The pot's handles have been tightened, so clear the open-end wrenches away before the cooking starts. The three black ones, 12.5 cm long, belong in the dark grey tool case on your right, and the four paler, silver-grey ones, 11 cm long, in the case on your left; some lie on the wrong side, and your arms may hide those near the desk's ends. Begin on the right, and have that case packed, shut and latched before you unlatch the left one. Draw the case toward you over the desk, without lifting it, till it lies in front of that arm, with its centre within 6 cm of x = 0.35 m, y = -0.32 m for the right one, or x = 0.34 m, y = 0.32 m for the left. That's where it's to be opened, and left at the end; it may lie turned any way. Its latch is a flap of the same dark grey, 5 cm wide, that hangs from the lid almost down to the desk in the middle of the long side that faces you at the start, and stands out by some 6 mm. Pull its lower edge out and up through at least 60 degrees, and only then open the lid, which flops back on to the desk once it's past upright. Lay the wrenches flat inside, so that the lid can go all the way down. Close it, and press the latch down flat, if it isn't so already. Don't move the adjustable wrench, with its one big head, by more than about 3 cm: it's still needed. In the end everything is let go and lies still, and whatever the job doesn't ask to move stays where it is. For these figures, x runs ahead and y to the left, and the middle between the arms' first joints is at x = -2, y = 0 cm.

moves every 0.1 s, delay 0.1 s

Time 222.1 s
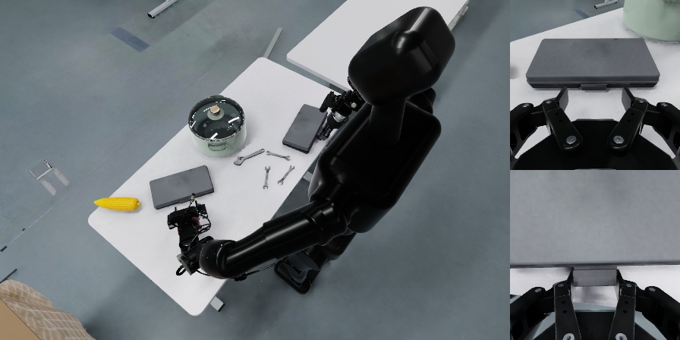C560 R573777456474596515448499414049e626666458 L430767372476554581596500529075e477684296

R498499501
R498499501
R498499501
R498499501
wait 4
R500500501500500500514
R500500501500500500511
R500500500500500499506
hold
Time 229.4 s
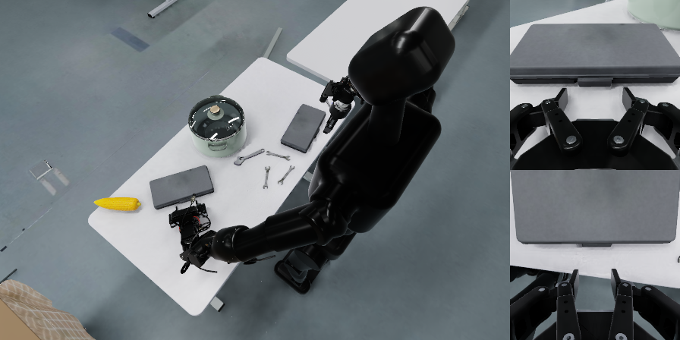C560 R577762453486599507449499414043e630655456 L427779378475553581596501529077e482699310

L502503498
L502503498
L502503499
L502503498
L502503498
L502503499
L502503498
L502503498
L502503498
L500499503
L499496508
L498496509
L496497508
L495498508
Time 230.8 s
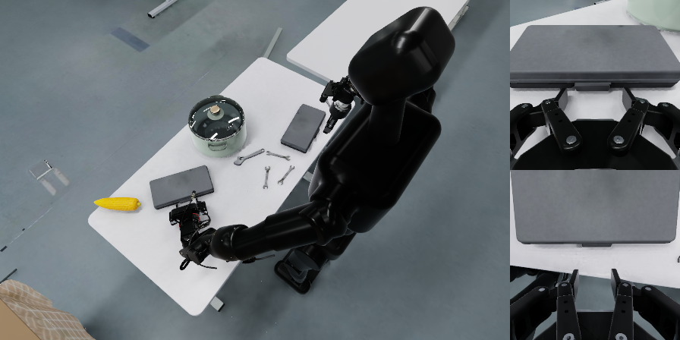C560 R577762453486599507449499414043e630655456 L427779380476554580596500529077e482699311

L496497509
L497497506501499501460
L497497503501499501460
L498498501500500500460
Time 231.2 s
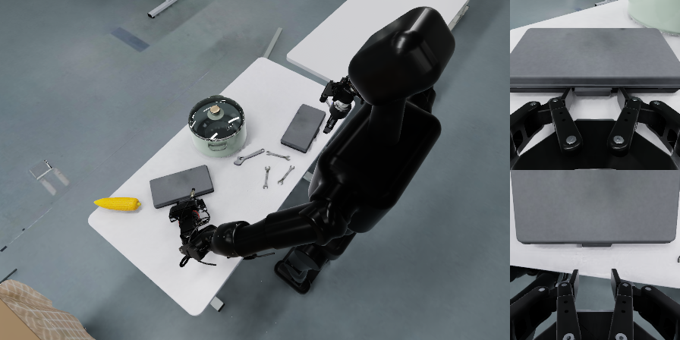C560 R577762453486599507449499414043e630655456 L426778383475553581596500529056e483700313

L499500499499500500460
L499500499499499500460
L499500499500500500460
hold
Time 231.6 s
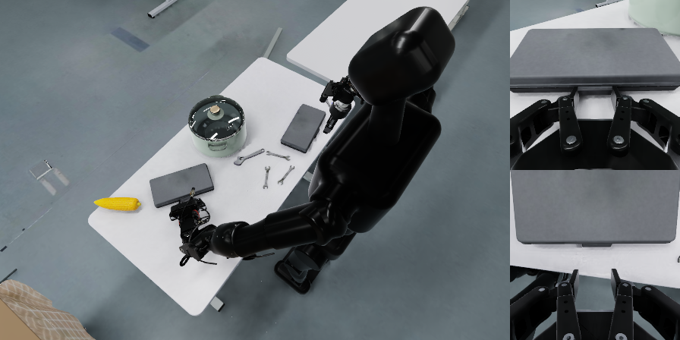C560 R577762453486599507449499414043e630655456 L426778383475554581596500529048e482699313

hold
hold
hold
hold
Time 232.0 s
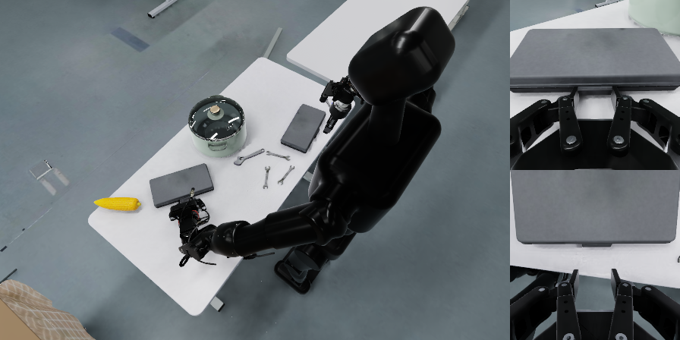C560 R577762453486599507449499414043e630655456 L426778383475553581596500529048e483700313

hold
hold
L509499492500498500490
L519498483500496500490
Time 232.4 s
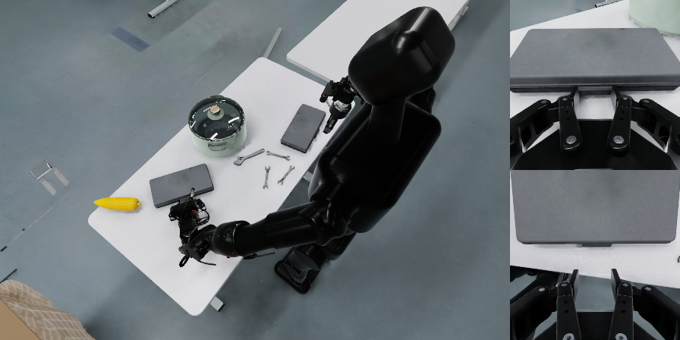C560 R577762453486599507449499414043e630655456 L426778383474553581595501530048e482699311

L527498475499496499490
L527498474500495500490
L521498480500496500490
L522499480500496499490
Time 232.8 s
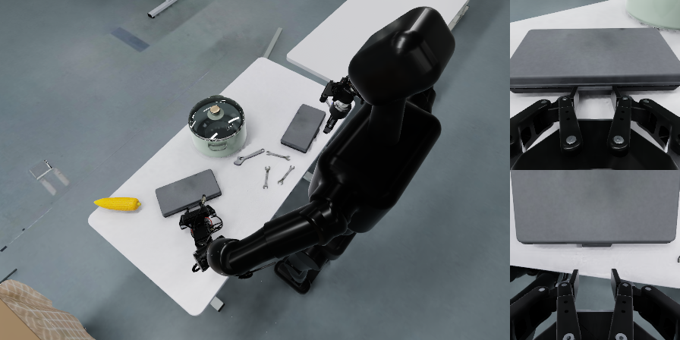C560 R577762453486599507449499414043e630655456 L436778374469554578593501537048e479691298

L524498478501495500490
L522500480500496500490
L522500480500496500490e509498477
L525499478500495500490e512499474
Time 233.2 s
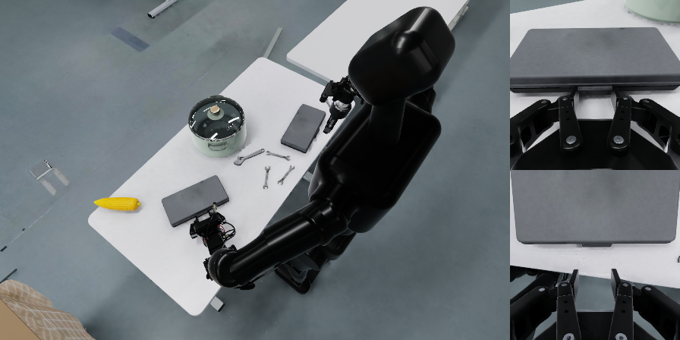C560 R577762453486599507449499414043e630655456 L445778365464554576591501542048e480688291

L522500479500495499490
L521499480501495499490
L524499478501494500490
L523500480500496499490
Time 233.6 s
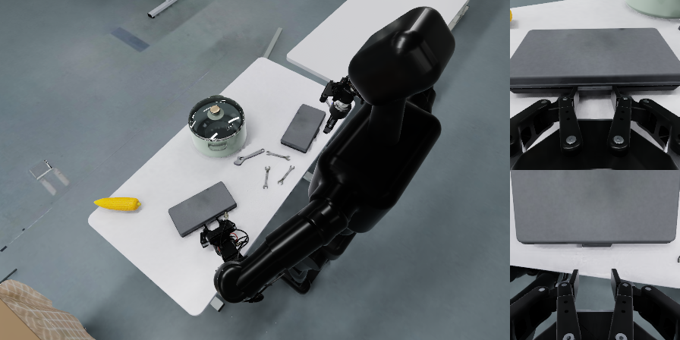C560 R577762453486599507449499414043e630655456 L454778357458553573587501549048e484687283

L521500482500496499490e515501480
L519499482500496500490e518503479
L518500481500495499490
L513499487500496500490
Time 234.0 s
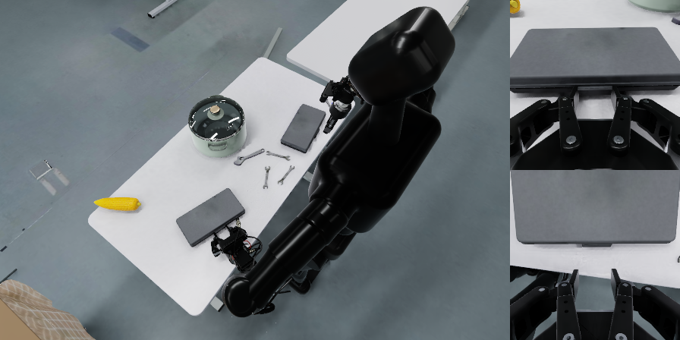C560 R577762453486599507449499414043e630655456 L462778349454554571584501554048e489688276

L511499491
L509499493501498500490e513503488
L507499493e516503486
L506500493
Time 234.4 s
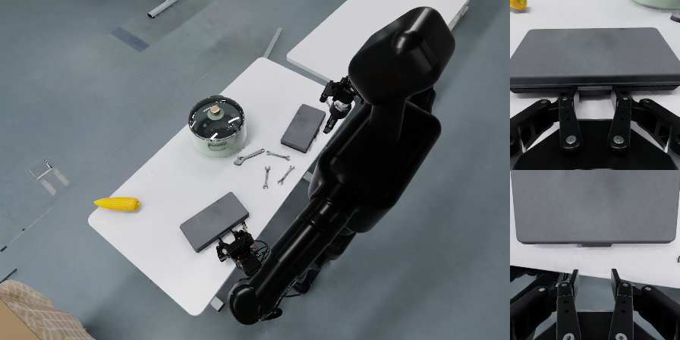C560 R577762453486599507449499414043e630655456 L466778345452554569583501556048e492688272

L506500495500499499490
L505499496500498500490
L503499498500499500515e510502493
L501499500501500500515e508502494
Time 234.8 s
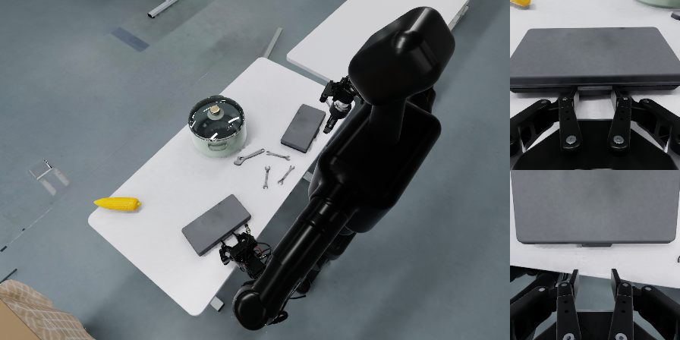C560 R577762453486599507449499414043e630655456 L468778342451554568582501558048e495689270

L500499500501499500512
L499499502
L500499502
L499499502
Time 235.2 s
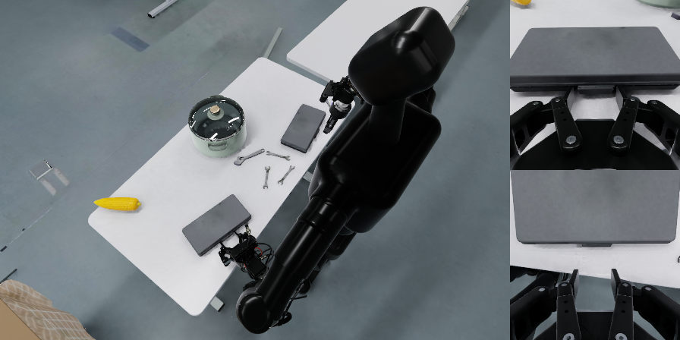C560 R577762453486599507449499414043e630655456 L469778342451554568581501558061e497690268

L499499502
L498499503504500503500
L498499503507500506500
L499502502508500506500
L498502502508500506500e535523493
L499502500505499503460
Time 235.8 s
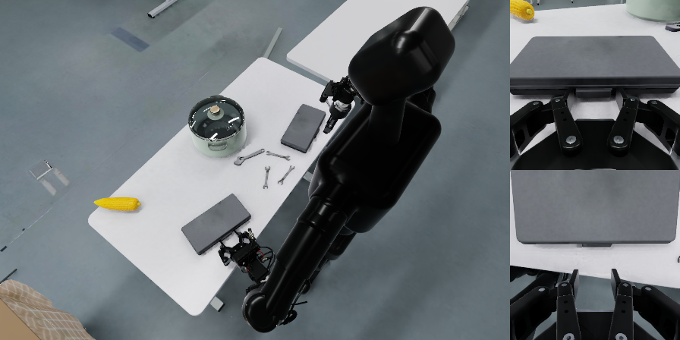C560 R577762453486599507449499414043e630655456 L468777344448542574582501557061e501694269

L500504495501498500460
L500501499500500500460
L500501499500500500460
L500501499500500500460
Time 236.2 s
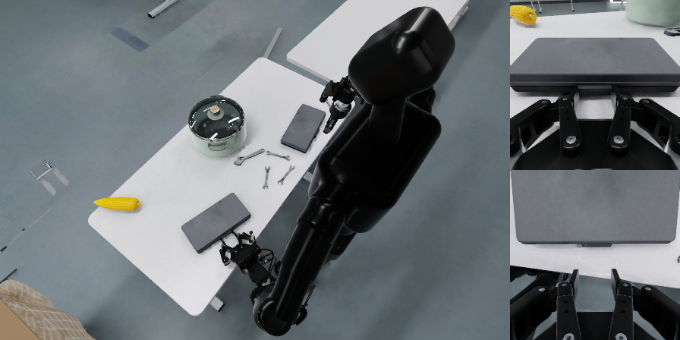C560 R577762453486599507449499414043e630655456 L468777344447539575582501558048e507698267

L500501499499499500460
hold
hold
hold
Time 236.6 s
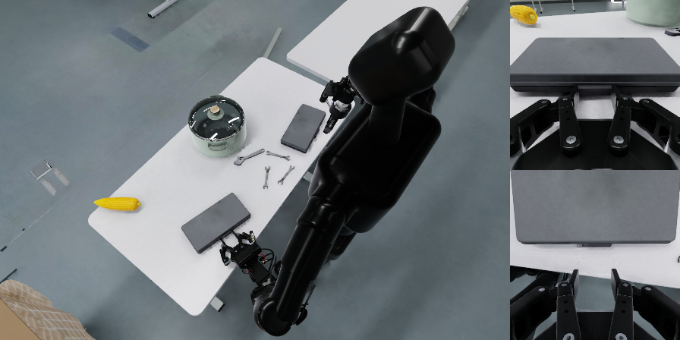C560 R577762453486599507449499414043e630655456 L468777344446539574581501558048e507697267

hold
L500500499496500497490
L501499499492500494490
L501499498491500493490
L501498498491501493490
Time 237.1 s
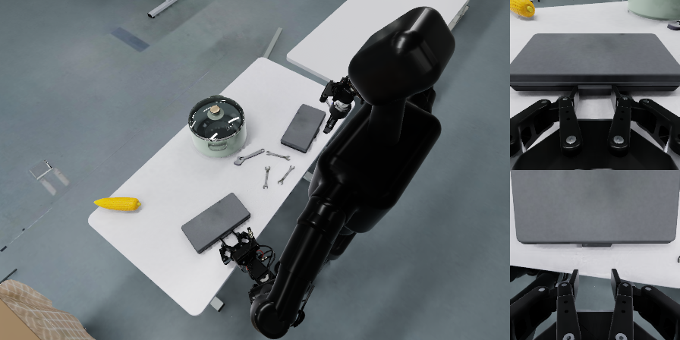C560 R577762453486599507449499414043e630655456 L468777344448548571581501559048e505694266

L500498499491501493490e495485494
L500498499491500494490e495487496
L500498499492499494490
L500498499492500493490
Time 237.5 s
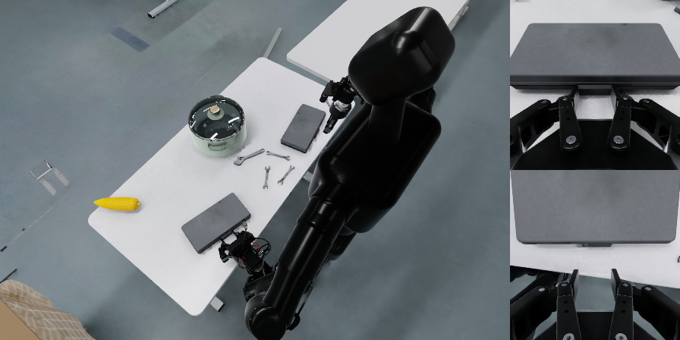C560 R577762453486599507449499414043e630655456 L468778343454562564581501558048e502688264

L500498499492500493490
L500498499491500494490
L500498500491500494490
L500498500491500494490
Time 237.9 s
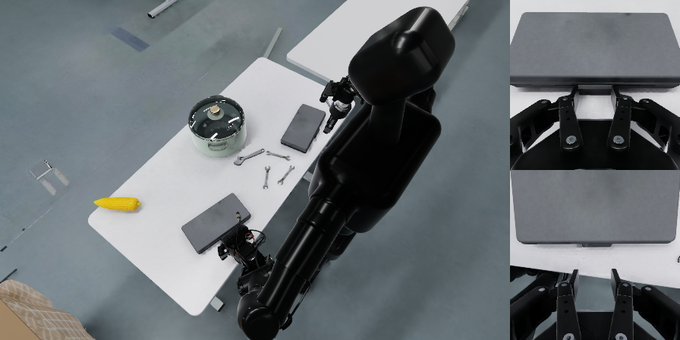C560 R577762453486599507449499414043e630655456 L468778343461574555581500558048e498683265

L500498500492500494490
L500498500492500494490
L500498500491500493490
L500498500491501493490
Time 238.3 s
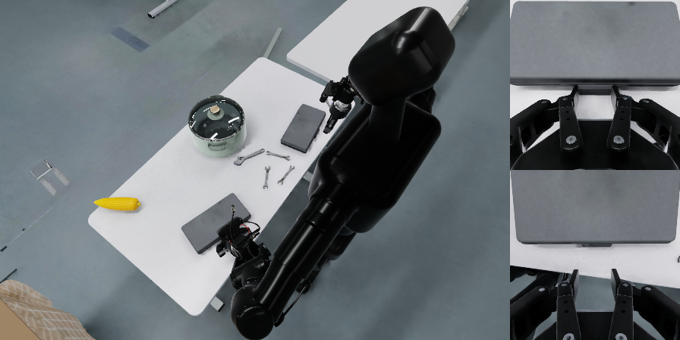C560 R577762453486599507449499414043e630655456 L469778342468584544581500558048e494681267

L500498500492501494490
L500498501492500494490
L499498501491500494490
L499498502492500494490
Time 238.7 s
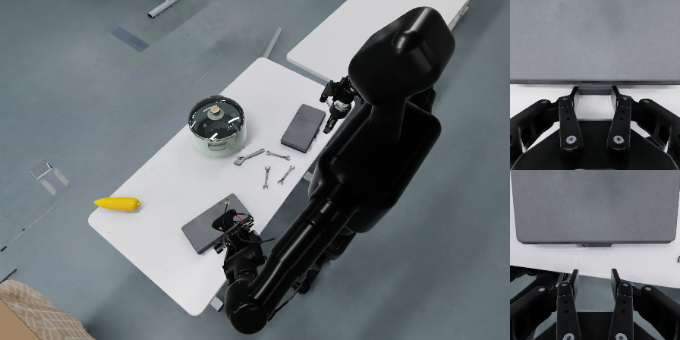C560 R577762453486599507449499414043e630655456 L469778342477592533581500558048e491681270

L499498502492500494490
L499498501492500494490
L499498502492500494490
L499498502492500494490
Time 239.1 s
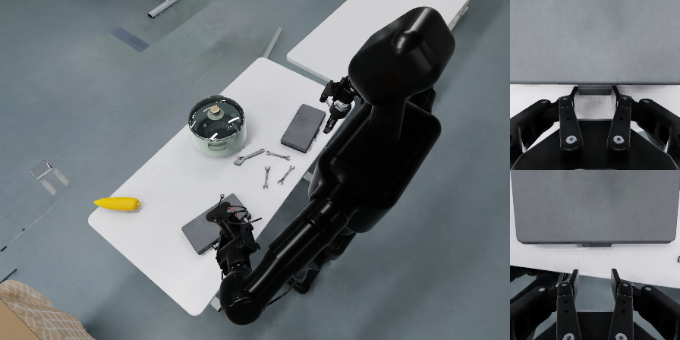C560 R577762453486599507449499414043e630655456 L469778341486597520581500558048e487683275

L499498503492500494490
L499498503492500494490e484496521
L499498503492500494490e482493523
L499498502492501494490
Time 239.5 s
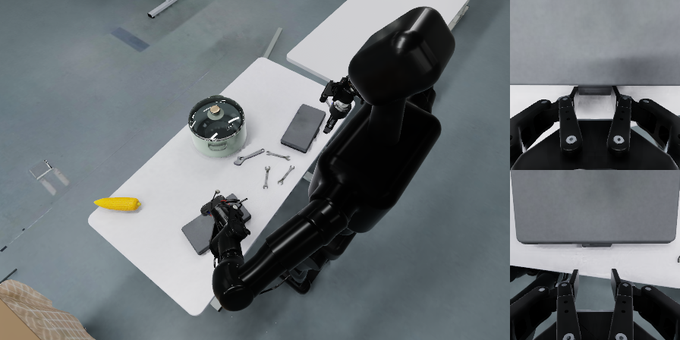C560 R577762453486599507449499414043e630655456 L470778341496600507581499559048e483684282

L499498503492501494490
L499498503492500494490e481484531
L498498503492500494490
L498498503492501494490
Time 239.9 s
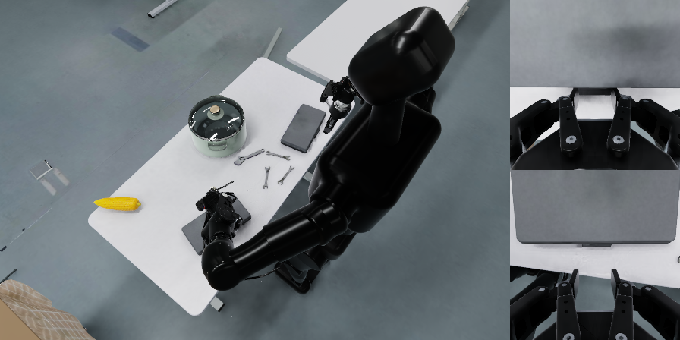C560 R577762453486599507449499414043e630655456 L470778340505600494581499559048e476680292

L499495503493501495490
L498492503494500497490
L497484504499500500490
L495477506503501503490
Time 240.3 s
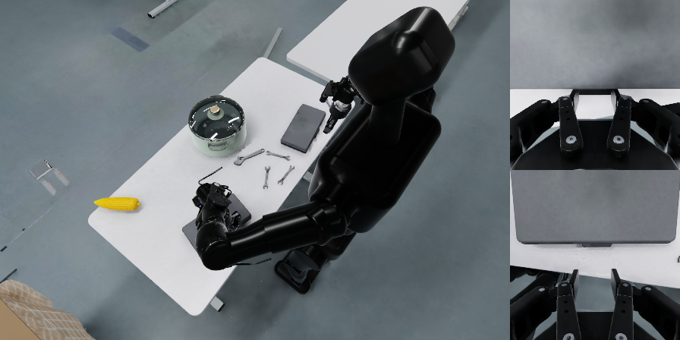C560 R577762453486599507449499414043e630655456 L470776340513598485581499559048e473675301

L496484504503500503490
L497494501
L498499500
hold
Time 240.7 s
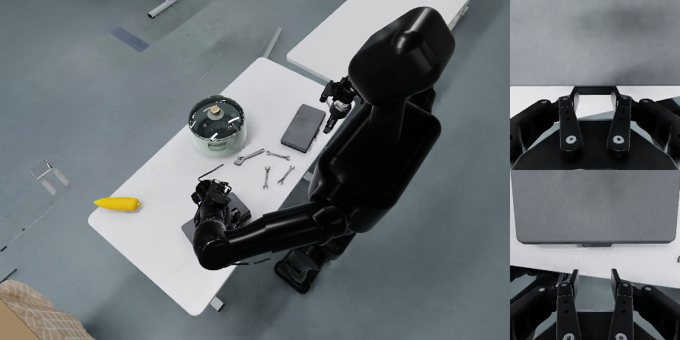C560 R577762453486599507449499414043e630655456 L470771342511599487581499559048e472670300

hold
hold
L496488504502501502509
L494477507505500504500
L490470512506500505500
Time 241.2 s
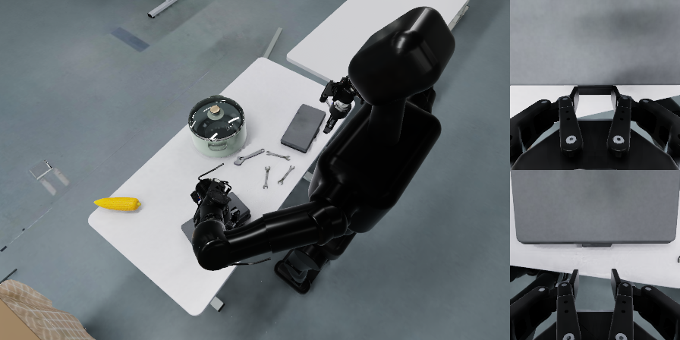C560 R577762453486599507449499414043e630655456 L469768342509599489581499558048e472668300

L488468514505500504500
L486472518505500504500
L485476519505500504500
L486480519504500503500e499481508
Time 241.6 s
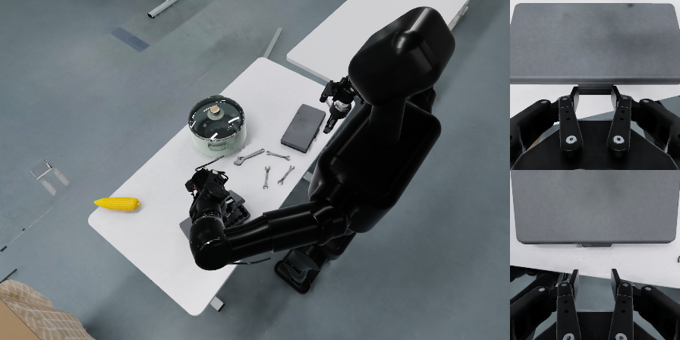C560 R577762453486599507449499414043e630655456 L464756349503600497581499558048e472659299

L485482519504500503500e499481511
L484484522505500504500
L483487523505500504500
L483490523504500503500
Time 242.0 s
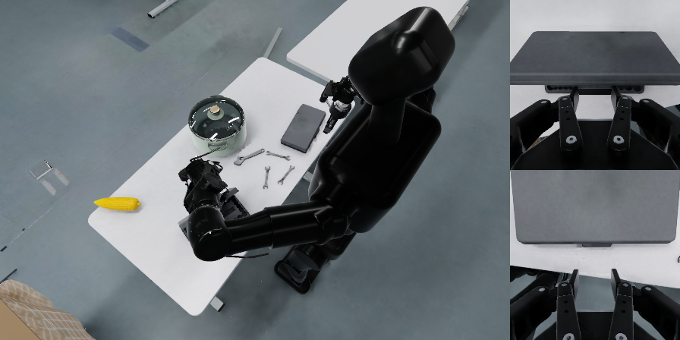C560 R577762453486599507449499414043e630655456 L458749357498600503581500559048e472654302

L483492524504501503500e499491518
L483495525505501503500e499490520
L483497525504500503500
L483501524504500503500
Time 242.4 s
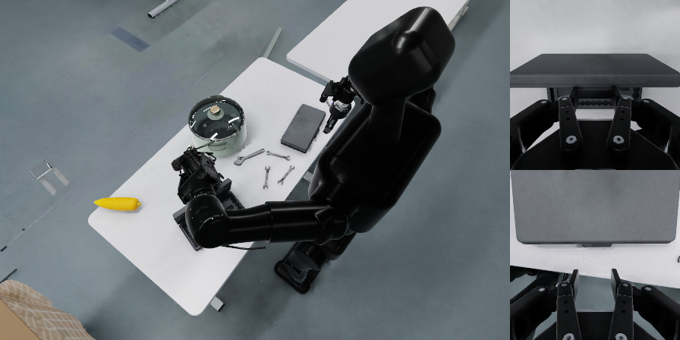C560 R577762453486599507449499414043e630655456 L451746366494599509581499558048e472652308

L484504523504500503500
L492505513e500496515
L495507510501500501500e501495516
L493508511501501501509
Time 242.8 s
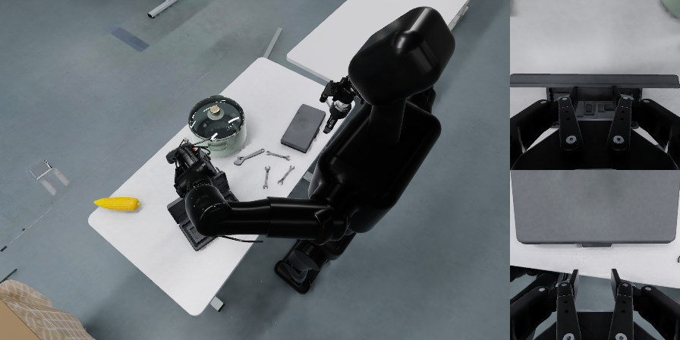C560 R577762453486599507449499414043e630655456 L444747375490598515581499559049e471652314

L494507511501501501500
L499505504500500500517
L502503501500500500517
L501501501500500500511
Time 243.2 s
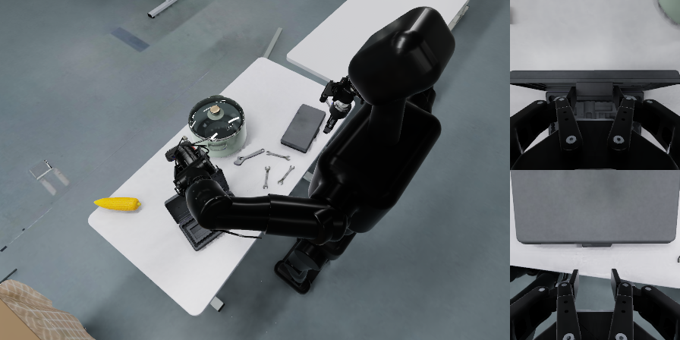C560 R577762453486599507449499414043e630655456 L442748378488598516581500558059e471653318

L502501501
L502501500
L502501500
hold
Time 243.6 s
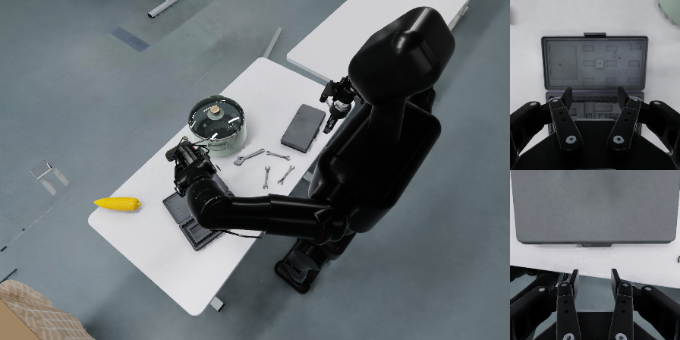C560 R577762453486599507449499414043e630655456 L442749378488598516581500558065e471653318

L503495498
L504489495
L503485494e503482495
L503485494e504481496
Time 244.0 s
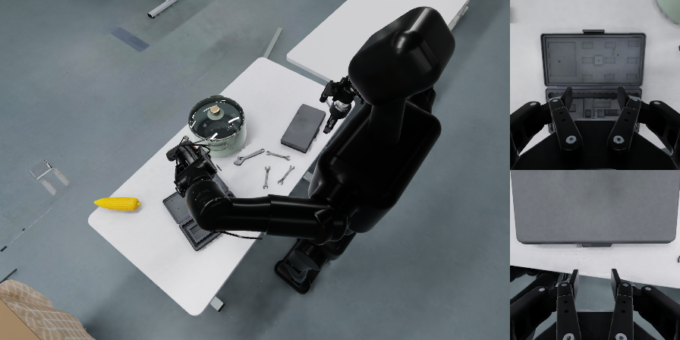C560 R577762453486599507449499414043e630655456 L444746376489598515581500558065e472651316

L500490498
L499496500
hold
hold
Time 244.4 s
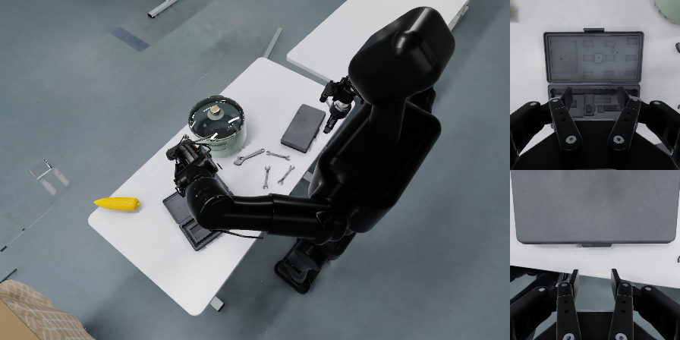C560 R577762453486599507449499414043e630655456 L445743375489598516581500558065e472647316

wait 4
L508504505501504500484
L517509511501508500484
L526513515501512499490
L530515518502514500500
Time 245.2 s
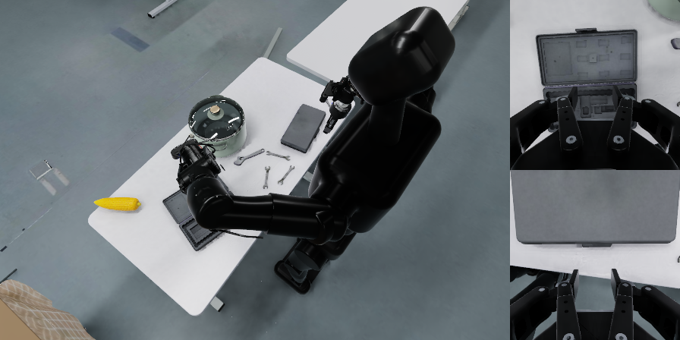C560 R577762453486599507449499414043e630655456 L449745378490598517585500552051e472648316

L526513515502511500500
L527513514501511499500e501501514
L528514517501513500500e501502517
L525513515501512500500
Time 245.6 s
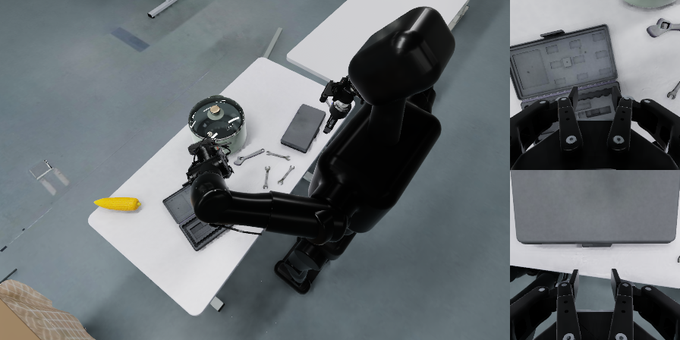C560 R577762453486599507449499414043e630655456 L460751385493597522593499537050e472650320

L526514515501512500500
L529515516501513500500
L529513515501512499500
L527513515501511500500
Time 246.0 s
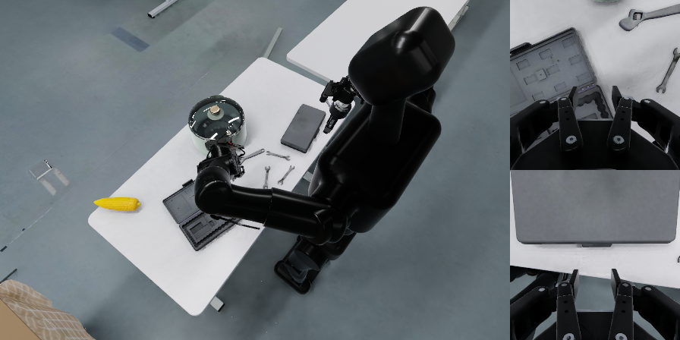C560 R577762453486599507449499414043e630655456 L470756391496597524598499520050e473652326

L529514517502513500500
L528514515501512500500
L525513513501510500500
L522511514501510500500
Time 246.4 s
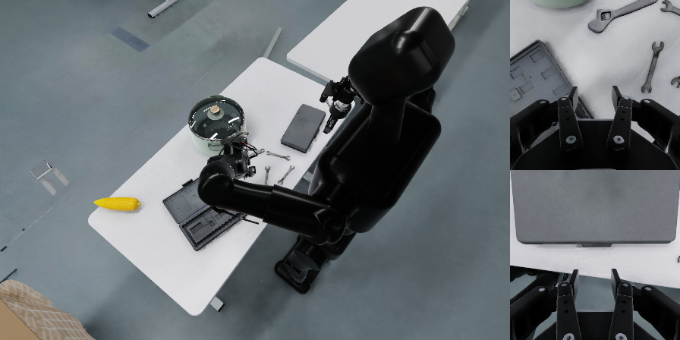C560 R577762453486599507449499414043e630655456 L481761396499597526600500504050e474656332

L520509512501509499500
L516508509501507500500
L511506506501505500500
L509505505500504500500
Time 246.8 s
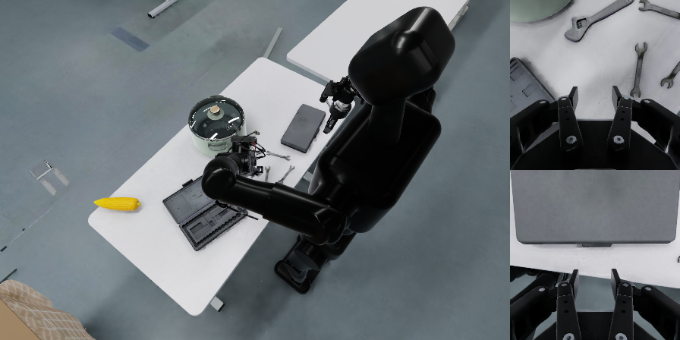C560 R577762453486599507449499414043e630655456 L488765400502596527600499493050e476659337

L508504505500503500500
L508504504500503500500
L507504503500503500500
L507504504501503500500
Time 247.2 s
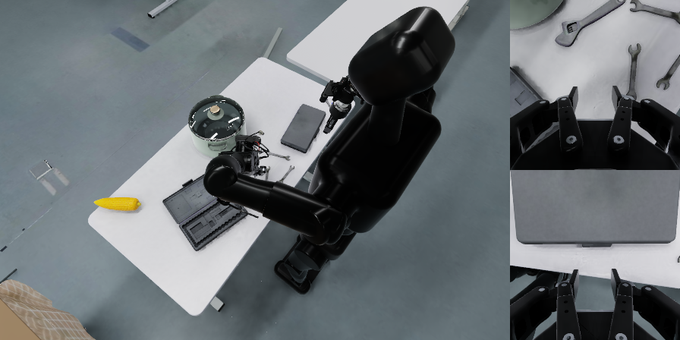C560 R577762453486599507449499414043e630655456 L491766402503596528599500489050e477660339

L507504504501503500500
L506504502500503500500
L503502501
hold
